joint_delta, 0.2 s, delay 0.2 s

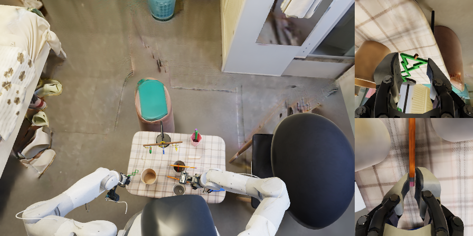R joints -22 -52 -35 -92 -30 -8 22, 313 -79 25, 4 45 -89, 98 -17 -4, 7. L joints 71 -26 -23 -100 -158 -6 35, 301 294 65, 20 -24 -95, 42 90 -14, 38. Camera 77 6 1433, 42 2 -91, 7 -100 2

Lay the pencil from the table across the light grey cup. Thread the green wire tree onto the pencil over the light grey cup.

R572571497402474466512493 L626577461464527626278462
